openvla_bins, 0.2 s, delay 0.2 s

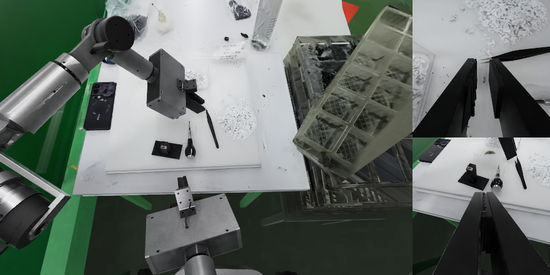R -48 102 478, -20 -42 88, 96 -24 11, 0. L -22 -90 629, 59 30 75, 7 91 -41, 14. Camera 557, 0 -42 -91

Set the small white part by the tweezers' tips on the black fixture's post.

128 128 128 128 128 128 0 128 129 130 128 128 128 44
